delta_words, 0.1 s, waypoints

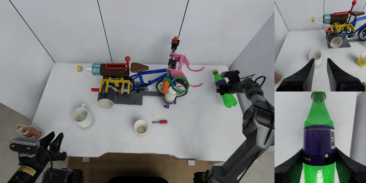R 486 781 453, 2 89 46, 98 -10 15, 55. L -296 558 134, 13 49 86, 99 -1 -14, 25. Camera 850, -1 87 49, 100 1 0

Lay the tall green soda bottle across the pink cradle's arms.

R left 25 up 69 away 8 tipaway 5 cw 5 tipleft 5 close 10 L near 1 tipaway 0 open 1
